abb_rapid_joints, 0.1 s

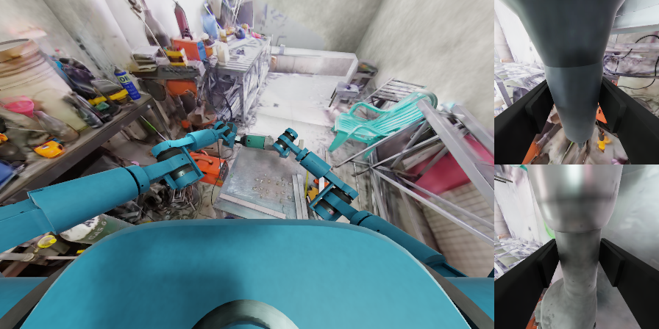R joints 143 -99 41 59 5 -87 -29, 660 -234 65, 50 -16 -85, -82 23 -53, 43. L joints -146 -115 142 -8 -15 34 59, 773 86 32, 55 -17 -82, -79 22 -57, 43. Torso joints 317. Base. Camera 63 -1 711, 59 0 -81, 0 -100 0
T_ROB_R: MoveAbsJ [143.2,-98.8,41.1,59.0,5.3,-87.2,-29.5], vmax, fine, tool0;
T_ROB_R: g_MoveTo 43.4;
T_ROB_L: MoveAbsJ [-146.0,-115.3,141.7,-8.4,-15.0,34.3,58.8], vmax, fine, tool0;
T_ROB_L: g_MoveTo 43.4;
Set_torso [317.4];
Set_base [0.0,0.0,0.0];

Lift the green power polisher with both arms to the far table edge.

T_ROB_R: MoveAbsJ [143.2,-98.8,41.2,59.1,5.2,-87.2,-29.2], vmax, fine, tool0;
T_ROB_R: g_MoveTo 0.0;
T_ROB_L: MoveAbsJ [-146.0,-115.2,142.2,-8.6,-15.3,34.3,58.8], vmax, fine, tool0;
T_ROB_L: g_MoveTo 0.0;
Set_torso [314.4];
